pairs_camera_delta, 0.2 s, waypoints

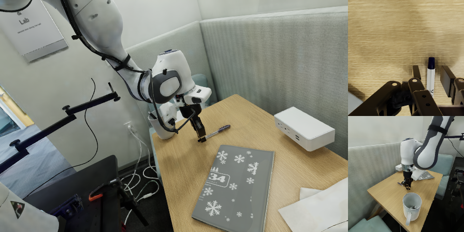R 108 82 721, 35 81 46, -19 -42 89, 31. Camera 472, -37 -79 -48

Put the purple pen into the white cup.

position x=+12 y=+5 z=+10 rotation rx=+0.7 ry=-0.7 rz=-1.4 grip=-1
